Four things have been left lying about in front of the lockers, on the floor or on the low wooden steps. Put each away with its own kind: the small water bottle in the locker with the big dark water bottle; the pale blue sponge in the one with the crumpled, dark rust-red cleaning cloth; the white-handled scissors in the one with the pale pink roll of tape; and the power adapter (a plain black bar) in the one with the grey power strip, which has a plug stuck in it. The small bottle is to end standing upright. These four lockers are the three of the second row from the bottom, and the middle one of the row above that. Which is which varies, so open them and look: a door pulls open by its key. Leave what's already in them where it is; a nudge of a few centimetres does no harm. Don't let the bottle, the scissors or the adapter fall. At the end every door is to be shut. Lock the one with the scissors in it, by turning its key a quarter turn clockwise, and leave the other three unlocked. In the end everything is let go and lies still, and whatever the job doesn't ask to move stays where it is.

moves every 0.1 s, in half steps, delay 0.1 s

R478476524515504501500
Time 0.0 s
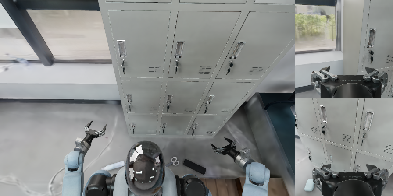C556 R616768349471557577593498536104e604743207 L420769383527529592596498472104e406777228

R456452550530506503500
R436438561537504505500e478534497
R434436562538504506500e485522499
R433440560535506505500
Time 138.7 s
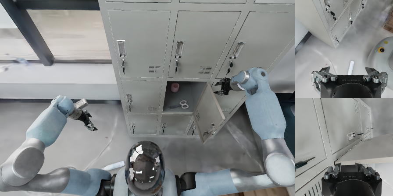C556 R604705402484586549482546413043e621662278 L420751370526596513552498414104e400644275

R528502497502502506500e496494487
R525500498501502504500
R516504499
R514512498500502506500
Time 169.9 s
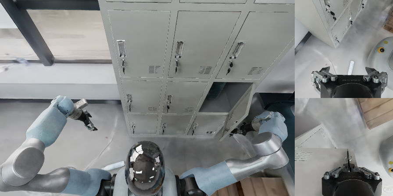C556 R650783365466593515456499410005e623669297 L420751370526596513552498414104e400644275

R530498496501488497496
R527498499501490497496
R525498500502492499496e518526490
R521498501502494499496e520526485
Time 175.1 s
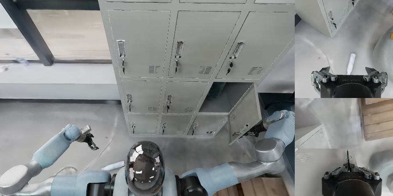C556 R665783361464593507479499402005e632686296 L409817361527596512554495416104e361708274

R501498508 L473614501491484499500e495578523
R501498508 L473650490487484498500e499598534
R501498508 L482682477484486501500e506614544
R501498508 L493708460479490507500e518628553
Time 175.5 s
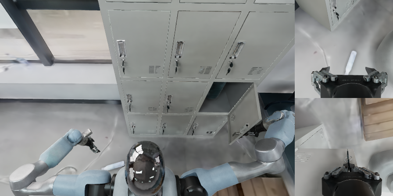C556 R665783361464593507479499402005e632686296 L404845360526596507562489422104e362726281

R501498508 L511724437474496511500e531634563
R501498508 L521722430475504514500e547630573
R501498508 L525712429479512520500e562622579
R501498508 L524692433480522523500e573612581
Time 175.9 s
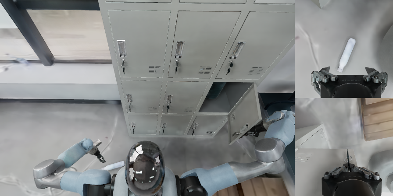C556 R665783361464593507479499402005e632686296 L410890347516598491561483422104e371751294

R501498508 L520668447486530528500e584602582
R501498508 L512638473492534528500e588584576
R501498508 L504608492497536528500e588566570
R501498508 L497580518502534527500e581550562
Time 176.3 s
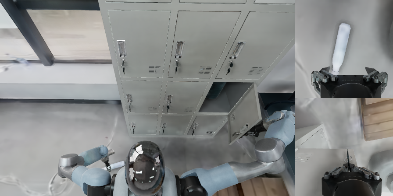C556 R665783361464593507479499402005e632686296 L415920340494598483543487411104e387769309

R501498508 L495556531505530522500e571536550
R501498508 L492536534506524517500e554524537
R501498508 L491518524504514511500e532512521
R501498508 L493506511501504504500e511504509
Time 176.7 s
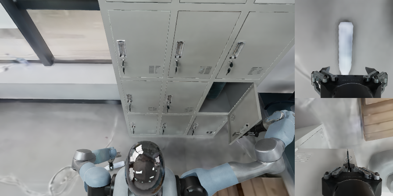C556 R665783361464593507479499402005e632686296 L416928345481597488528494404104e399776317

R501498508 L492502503
R501498508 L496500501
R501498508
R501498508
R501498508
R501498508
R501498508
R501498508
R501498508
R501498508
R501498508 L497524499
R501498508 L497544497
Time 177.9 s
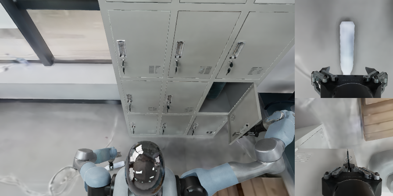C556 R665783361464593507479499402005e632686296 L415930346481598489528495404104e401777318

R501498508 L498548488
R501498508 L496528489
R501498508 L495522491
R501498508 L500524494
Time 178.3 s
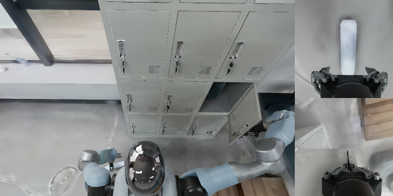C556 R665783361464593507479499402005e632686296 L414936346480597489528495404104e407782317

R501498508 L505526490
R501498508 L501522491500498500500
R501498508 L499518492
R501498508 L500516494
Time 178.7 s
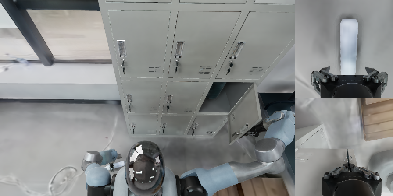C556 R665783361464593507479499402005e632686296 L414941345480597489529495404104e411785317

R501498508 L504516494
R501498508 L504518492
R501498508 L503512491e521508506
R501498508 L502506493
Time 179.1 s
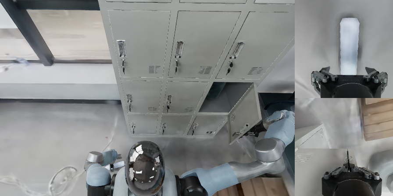C556 R665783361464593507479499402005e632686296 L414943344481597489530495405104e415787317

R501498508
R501498508 L505500503
R501498508 L506500500
R501498508 L506500500
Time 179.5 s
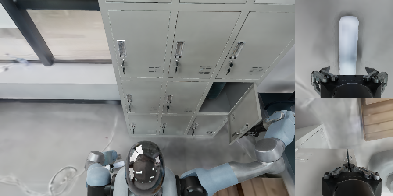C556 R665783361464593507479499402005e632686296 L414943344480597489529495404104e415787317

R501498508
R501498508
R501498508
R501498508
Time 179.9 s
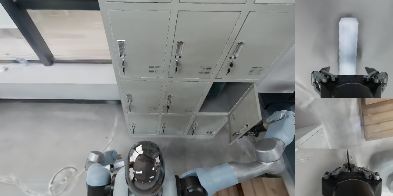C556 R665783361464593507479499402005e632686296 L415943344481597489529495404104e415787317

R501498508
R501498508 L500500500500500500460
R501498508 L500500500500500500460
R501498508 L499500498500500500460
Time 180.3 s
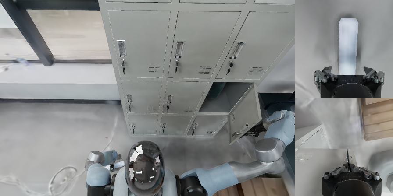C556 R665783361464593507479499402005e632686296 L415943344481597489529495404075e415787317

R501498508 L499500498500500500460
R501498508 L498500501500500500460
R501498508 L496500501501498502460
R501498508 L496500499499498503460
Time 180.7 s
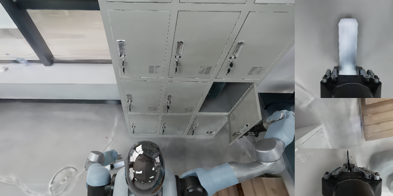C556 R665783361464593507479499402005e632686296 L415943344480597489529495404048e415787317

R501498508 L499500498500500500460
R501498508 L500500500500500500460
R501498508 L499466498
R501498508 L500430500
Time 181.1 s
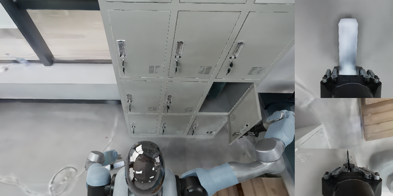C556 R665783361464593507479499402005e632686296 L414941343479597488530495405048e411783318

R501498508 L510400511497512497490
R501498508 L532390519494526494490
R501498508 L530432515496518493490
R501498508 L519476506499506496490
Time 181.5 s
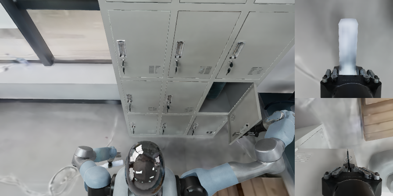C556 R665783361464593507479499402005e632686296 L416923346480597488520492402048e399773321

R501498508 L503498497
R501498508
R501498508
R501498508
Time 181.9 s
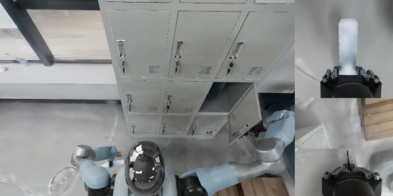C556 R665783361464593507479499402005e632686296 L416923346480597488519492402048e398770323

R501498508
R501498508
R501498508
R501498508
R501498508 L510494511501498497490e499496503
R501498508 L543474541503494491490e499484515
R501498508 L590444582506488481490e501468534
R501498508 L638410625510486472490e504452549
R501498508 L674370651511486463490e506434561
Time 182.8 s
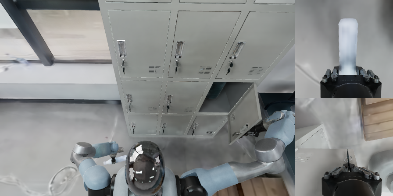C556 R665783361464593507479499402005e632686296 L431913359492599489526492404048e398765328

R501498508 L705328662512488454490e505418566
R501498508 L633382603510496472490e503446541
R501498508 L641356595509498470490e505438540
R501498508 L685292588503498457490e503410547
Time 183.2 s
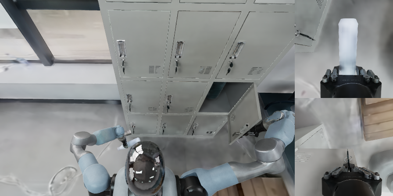C556 R665783361464593507479499402005e632686296 L461886380516599493531489406048e398751338

R501498508 L650328590510500465490e506428538
R501498508 L645310570510504465490e504422532
R501498508 L666258525499508458490e502398531
R501498508 L635300538506510468490e506418525
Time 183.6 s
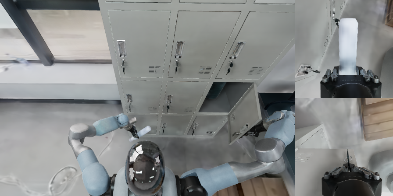C556 R665783361464593507479499402005e632686296 L494842395543590496527483405048e398736344

R501498508 L623298510507512470490e506418517
R501498508 L630266461499516466490e501398510
R501498508 L606306482506514473490e503420508
R501498508 L586328461505516477490e504426501
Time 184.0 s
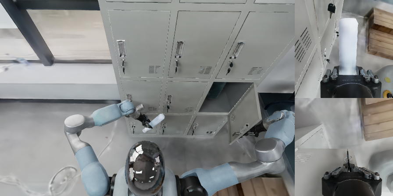C556 R665783361464593507479499402005e632686296 L518800394560579495514482403048e399717347

R501498508 L586314421496520476490e503414495
R501498508 L596278407502524474490e503398491
R501498508 L567328410504522480490e502416487
R501498508 L542384423502518487490e502440487
